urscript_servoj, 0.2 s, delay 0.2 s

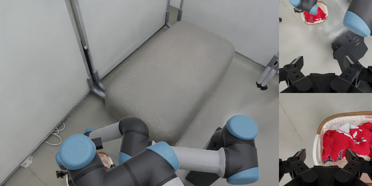R joints -153 4 41 -141 -86 58, 670 251 224, 6 10 -99, -52 -85 -12, 85. L joints -205 -117 117 -90 -89 18, 329 247 903, 0 1 -100, -68 -73 -1, 85. Camera 124 305 1677, 30 -45 -84, -83 -56 0
servoj([-2.6775, 0.0774, 0.7189, -2.4647, -1.5083, 1.0162]) # right
rq_move(0) # right
servoj([-3.5765, -2.0412, 2.0446, -1.5719, -1.5606, 0.3118]) # left
rq_move(0) # left

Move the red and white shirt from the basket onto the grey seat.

servoj([-2.6777, 0.0859, 0.7148, -2.4686, -1.5082, 1.0143]) # right
rq_move(120) # right
